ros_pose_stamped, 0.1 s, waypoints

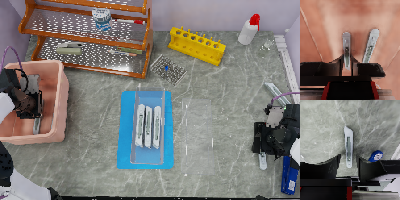R 218 -369 17, 31 -2 -95, -8 -100 -1, 53. L 332 454 20, 33 10 -94, 7 -99 -9, 23. Camera 14 -5 845, 42 3 -91, 2 -100 -3
right_pose: {position: {x: 0.2178, y: -0.3687, z: 0.0174}, orientation: {x: 0.987, y: -0.040, z: 0.157, w: 0.002}}
right_gripper: {position: 0.0533}
left_pose: {position: {x: 0.3317, y: 0.4540, z: 0.0199}, orientation: {x: -0.984, y: -0.027, z: -0.171, w: 0.048}}
left_gripper: {position: 0.0227}

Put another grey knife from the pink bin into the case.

right_pose: {position: {x: 0.2236, y: -0.3711, z: 0.0174}, orientation: {x: 0.985, y: -0.042, z: 0.167, w: 0.009}}
right_gripper: {position: 0.0541}
left_pose: {position: {x: 0.3313, y: 0.4513, z: 0.0847}, orientation: {x: -0.984, y: -0.024, z: -0.169, w: 0.053}}
left_gripper: {position: 0.0000}
